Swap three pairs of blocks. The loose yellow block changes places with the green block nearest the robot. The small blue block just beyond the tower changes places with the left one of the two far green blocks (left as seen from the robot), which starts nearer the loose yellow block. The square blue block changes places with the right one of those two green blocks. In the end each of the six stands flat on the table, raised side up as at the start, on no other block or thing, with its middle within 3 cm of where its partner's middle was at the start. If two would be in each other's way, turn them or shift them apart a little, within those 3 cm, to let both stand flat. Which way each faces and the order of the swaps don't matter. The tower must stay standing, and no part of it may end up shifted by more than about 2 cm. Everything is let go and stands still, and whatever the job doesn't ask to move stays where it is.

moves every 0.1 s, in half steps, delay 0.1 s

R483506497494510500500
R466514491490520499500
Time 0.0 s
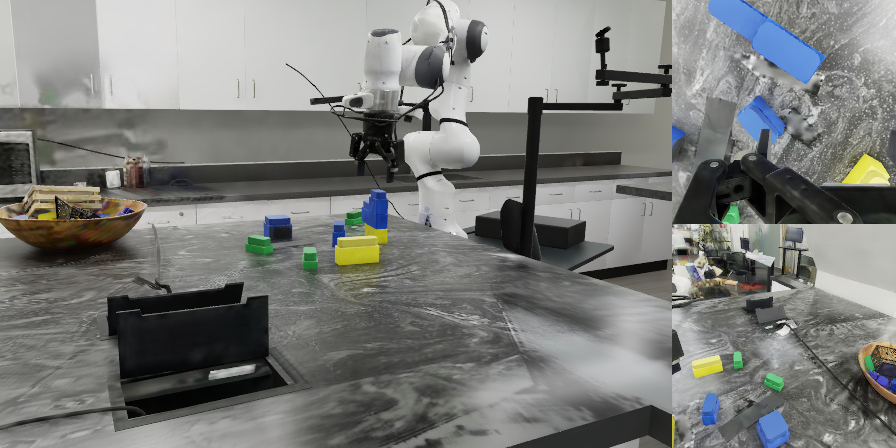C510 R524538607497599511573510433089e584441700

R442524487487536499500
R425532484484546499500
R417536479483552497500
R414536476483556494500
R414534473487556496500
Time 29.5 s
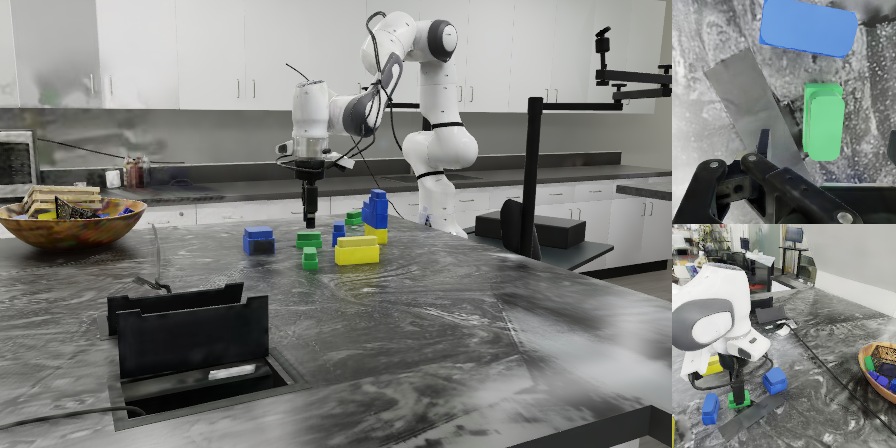C510 R484568606500600500512500401089e559445681

R497530497
R496526496
R496524496
R496524496
R496526496
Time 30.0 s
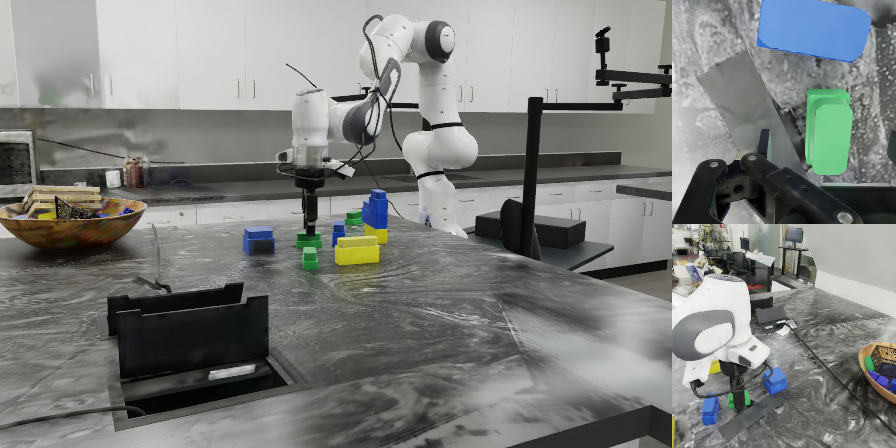C510 R484572606500600500512500401089e557446680

R497522497
R497520497
R497518497
R496514496
R496512496
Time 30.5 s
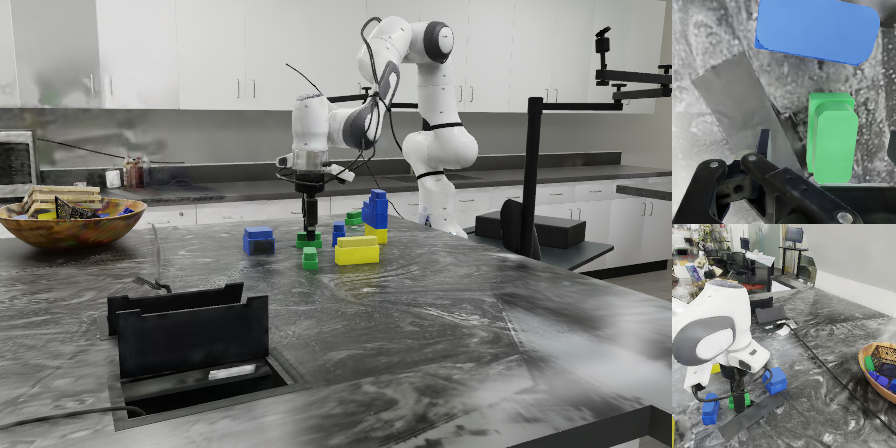C510 R484575606500600500512500401089e556447679

R496510496500502500460
R496508496500502500460
R497508497501502499460
R499508496501502499460
R499508496501502499460
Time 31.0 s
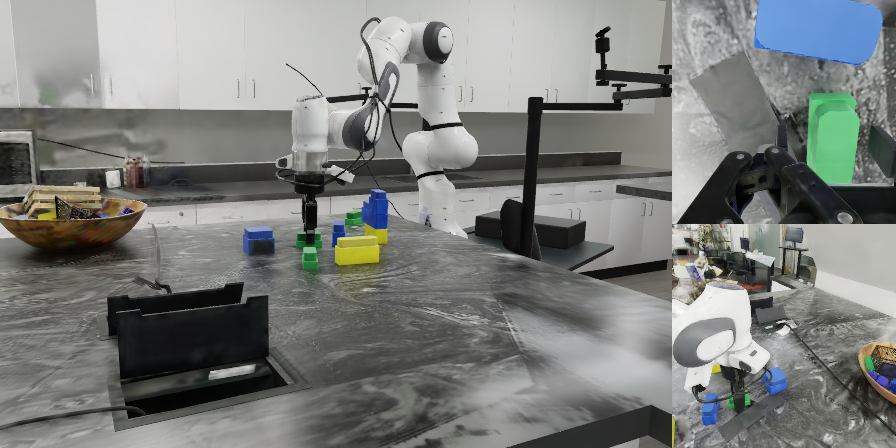C510 R484576606500600500512500401060e555447678

R497504494500502500460
R494500494500500500460
R496498496500500500466
R497498497500500500469
R499500499500500500469
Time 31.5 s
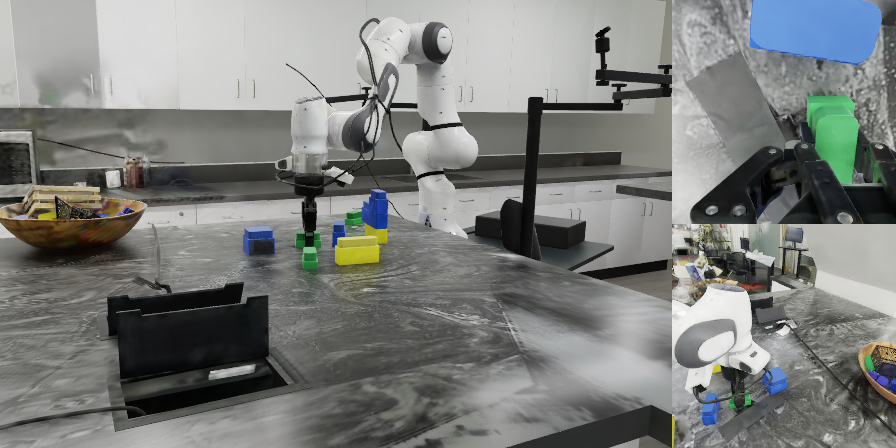C510 R484576606500600500511500401031e555447678

R500500500500500500469
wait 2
R496482507
R490466516
R476456535
R466448556
R459452575
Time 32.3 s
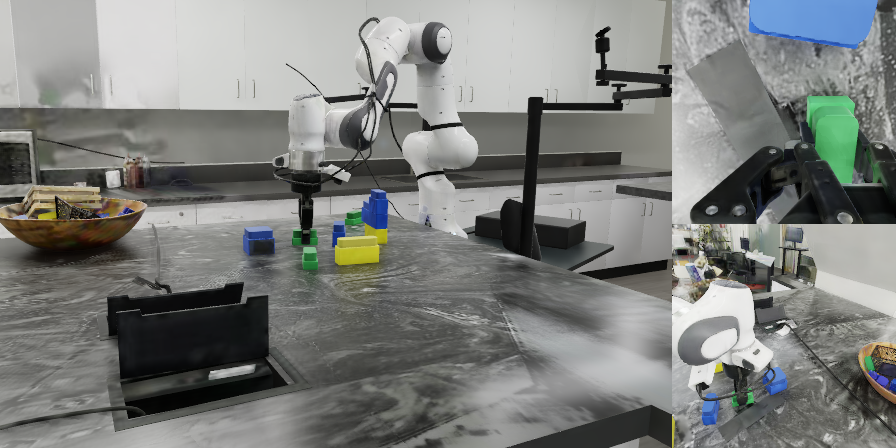C510 R480573607499600499509499400031e555447679

R456458586
R457470585501494496490
R462480581501494496490
R467490572500494497490
R472494565500494497490
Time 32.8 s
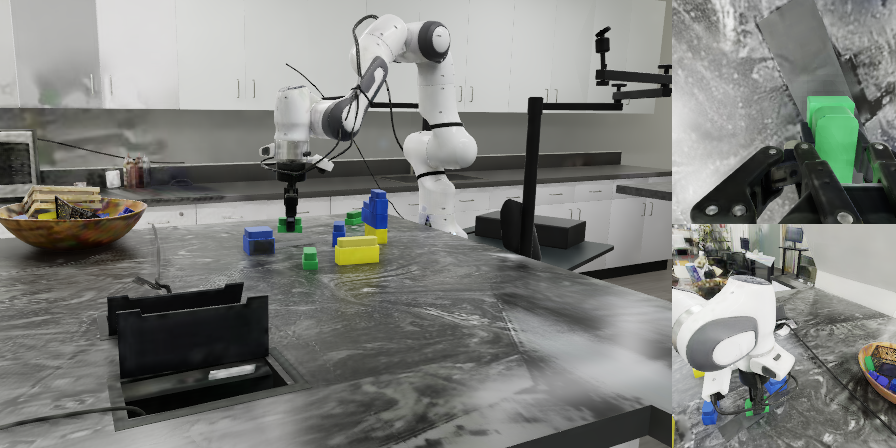C510 R471569619499600500508500400031e555446683

R477498559500492497490
R479502555500492497490
R480506551499494496490
R483512548499494496490
R490512535499494496490
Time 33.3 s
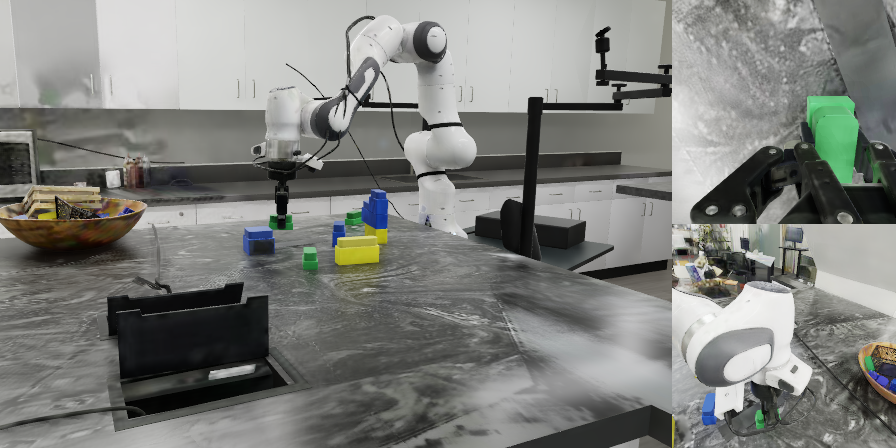C510 R465570629499600501509501400031e554446684

R491516528500494497490
R494518523499494499490
R494518520499494499490
R494520517497494500490
R494522514497494500490
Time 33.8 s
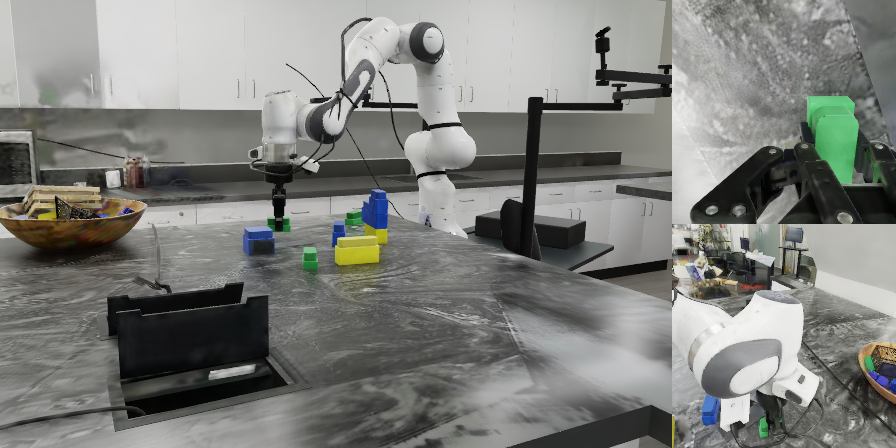C510 R463572633500600501508501400031e552447684

R497522511497494500490
R499522510497494500490
R501520510497494500490
R501514510497494500490
R501510510497494500490
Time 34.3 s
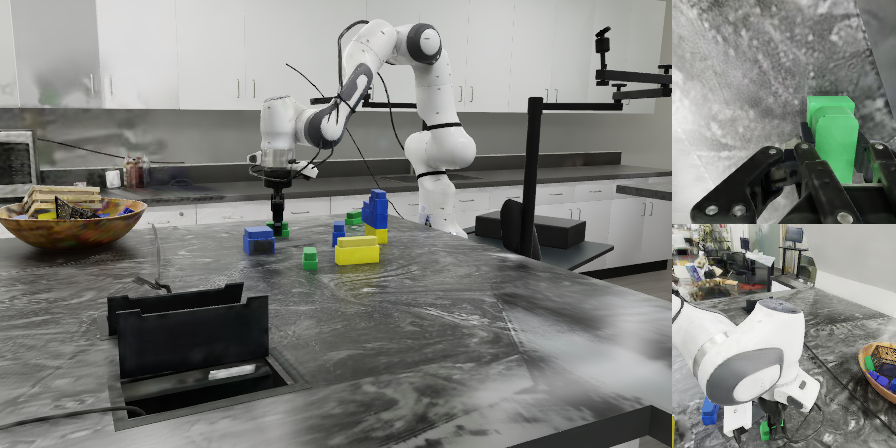C510 R462576633500600501509501400031e550448683

R501506510497494500490
R501504510497494500490
R501502510497494500490
R501502510497494500490
R503502508497494500540
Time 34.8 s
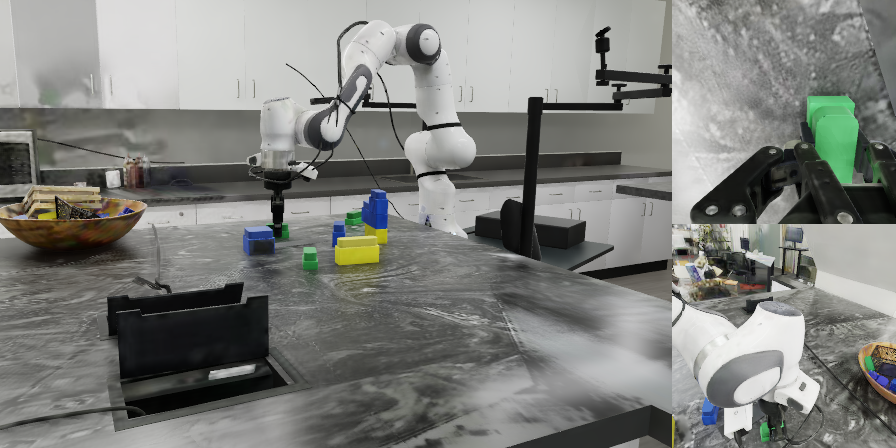C510 R462576633500600501509501400031e550448683

R504502507497496500540
R506500506500498500540
R506498503500500500540
R504494499500500500539
R504494496500500500529
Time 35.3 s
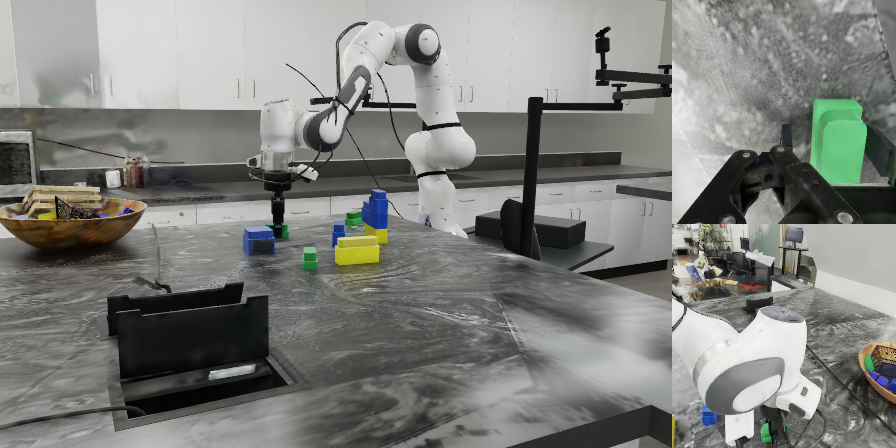C510 R462577634500600500511500401064e550448683

R503494497500500500520
R503494497500500500510
R503496500
hold
hold
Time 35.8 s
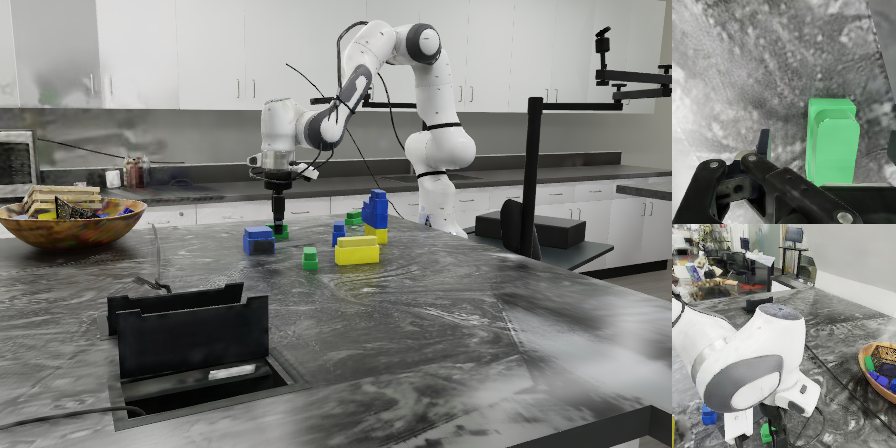C510 R462577634500600500512500401089e550447684

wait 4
R510486504500496500500
R518470507500492500500
R544466519500480500500
R566466527501470499500
R582470543501464499500
R586474553501460499500
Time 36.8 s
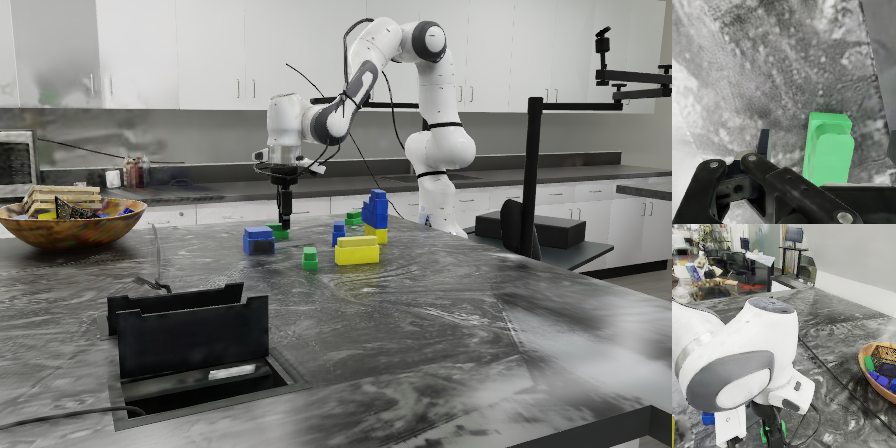C510 R468573635500600500520500402089e555445687

R583478564501460499500
R579480571503460497500
R575482578503462497500
R569482581503464497500
R566484584503464497500
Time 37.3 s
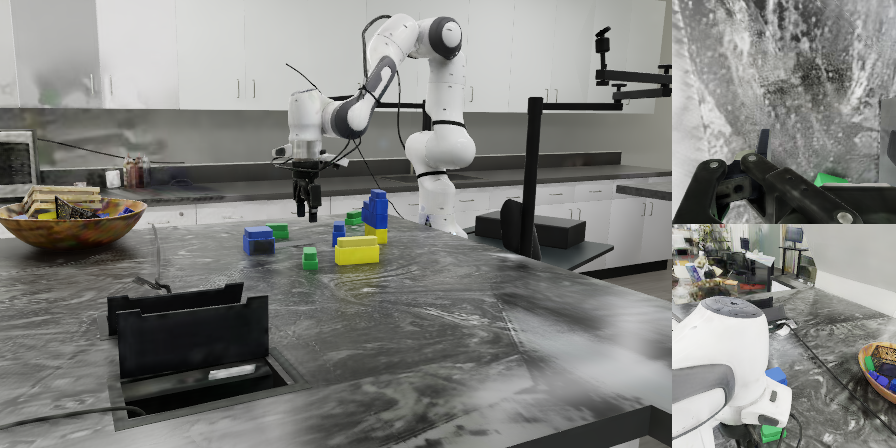C510 R482570645503600500542499409089e568442695

R562484585504464499500
R561484586504464499500
R559484585504464499500
R556484582504466499500
R555484581503466500500
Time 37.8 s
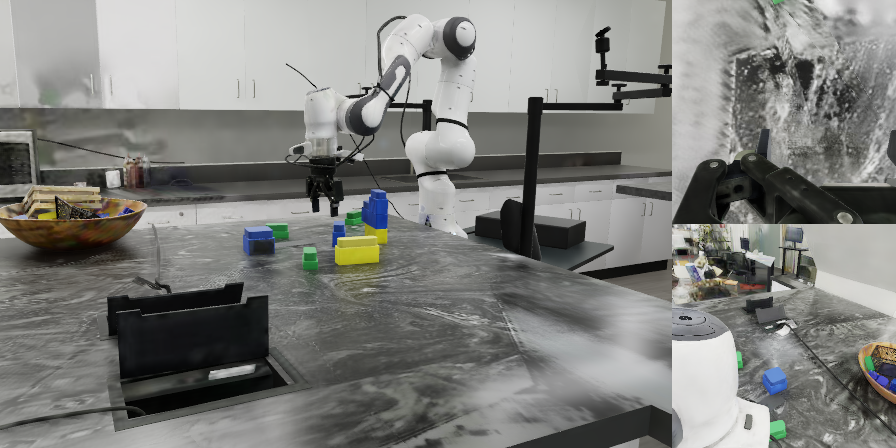C510 R495569661506600504561499421089e582441705

R552484575503468500500
R548484571503470500500
R542484565503472500500
R538486561501474501500
R532486555500476503500
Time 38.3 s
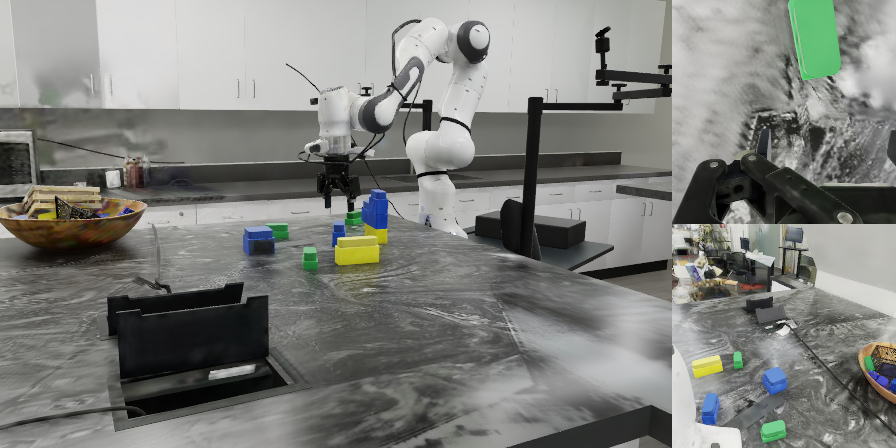C510 R504568672507600507573499431089e594443712

R531488551500476503500
R528488548500478503500
R524488544499480501500
R515490533499486501500
R511490528497488503500
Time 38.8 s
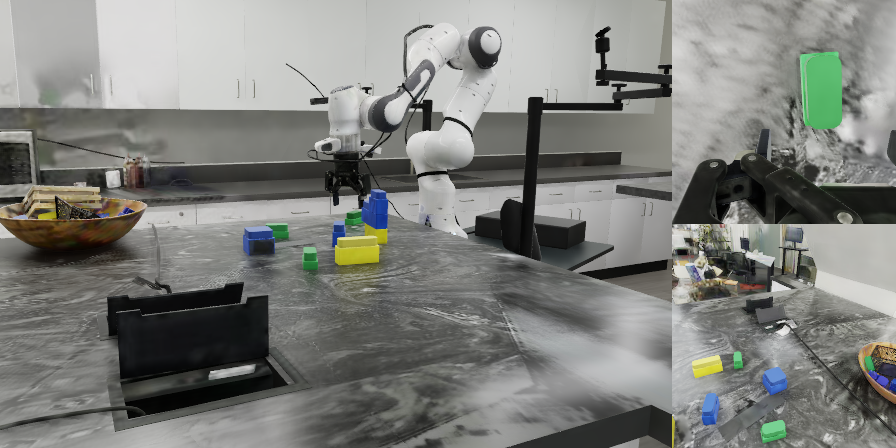C510 R511567679507599508580499440089e604447718

R508490525500488503500
R506492525500488503500
R501492521500490503500
R501492521499490501500
R503492523499490501500
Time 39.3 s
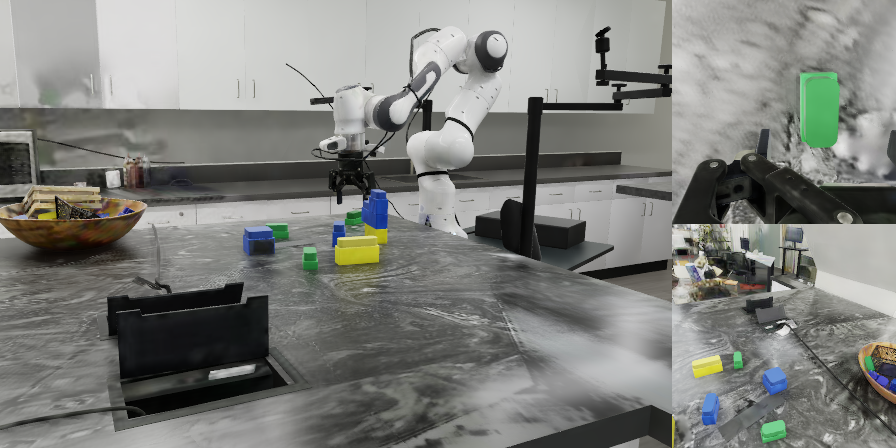C510 R513566682506600508583500444089e610449720

R504492524499490501500
R501492521500492503500
R499494516500494503500
R494494511e503508520
R493494510e497504517
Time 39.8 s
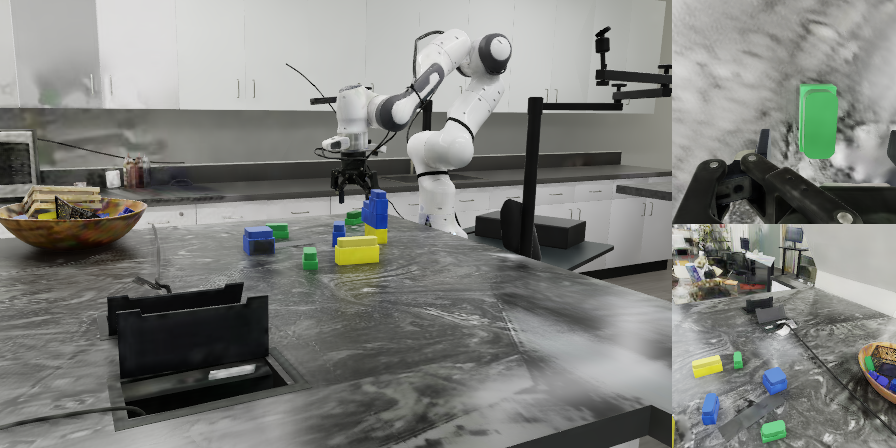C510 R515566685505600508584500446089e613451722

R493494507
R493494504
R494494500
R496494499
R497496497
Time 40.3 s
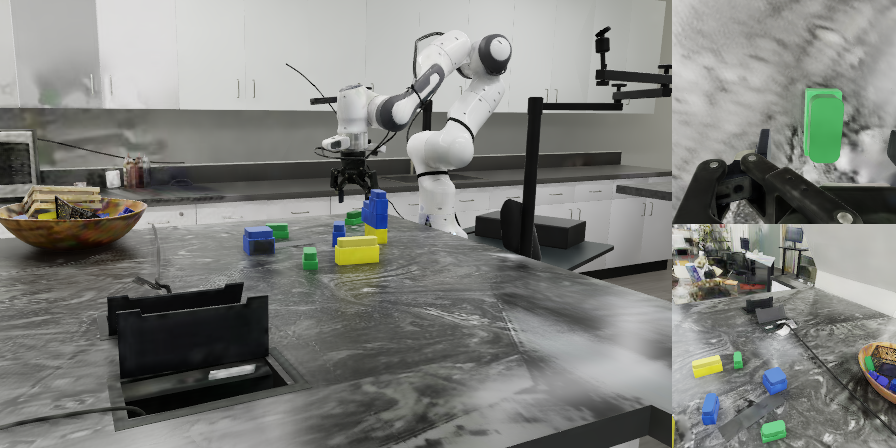C510 R514566686504600508585501447089e613452723

R497496497
R496496499
R497498500
hold
hold
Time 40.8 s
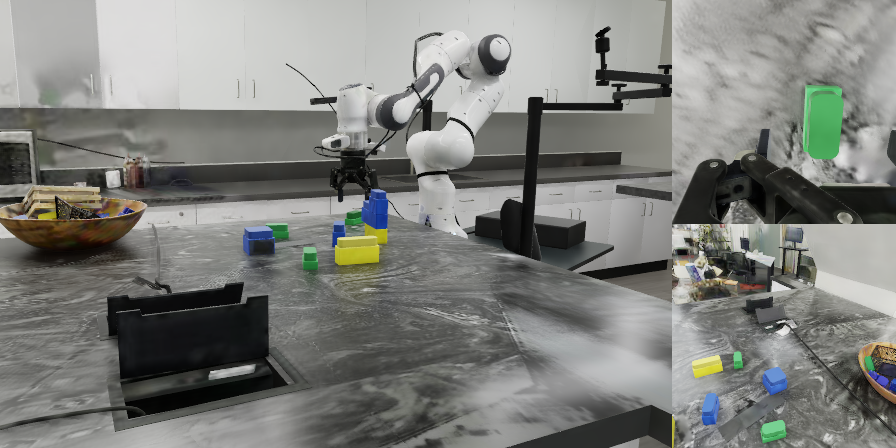C510 R514565686504600507585500448089e613452724

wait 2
R501516499
R503530497501504499500
R503530497
R501538496
R499540496500506500500
R497538494499506501500
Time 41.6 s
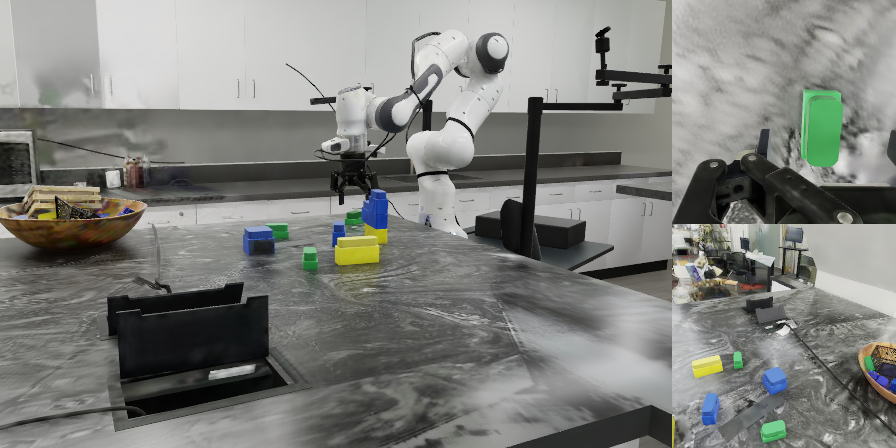C510 R515568686506599508585499448089e611451723

R496536496499508501500
R496534496500508500500
R497534497501506501500
R497528497501506501500
R496528496500506503500
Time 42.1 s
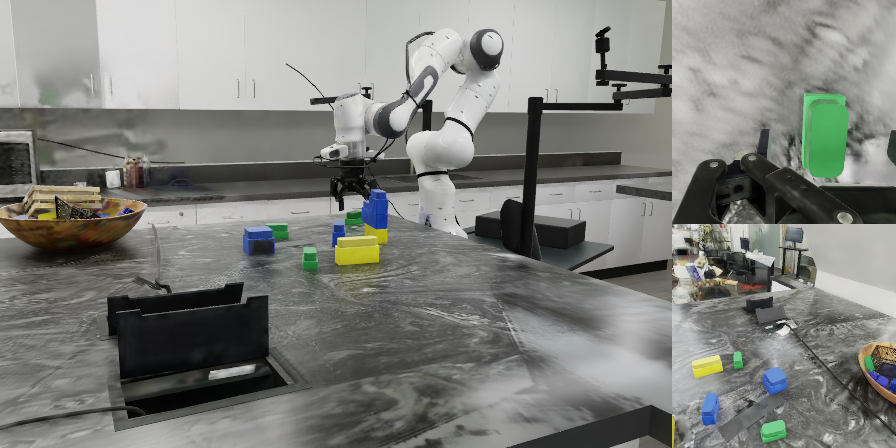C510 R515572686508599508585498448089e607449721

R496526496500506503500
R496522496500506503500
R499520496500506503500e482496504
R499516496500506503460e486498506
R497514494499506504460
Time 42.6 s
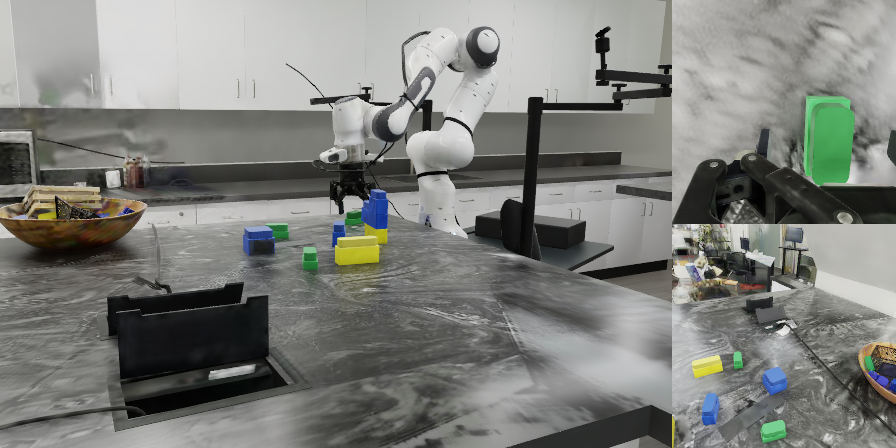C510 R515574686509599509585497447087e604447720

R497512492499506504460
R496510493499506504460
R500510494500504503460
R500508497500502503460
R501504499499502501460
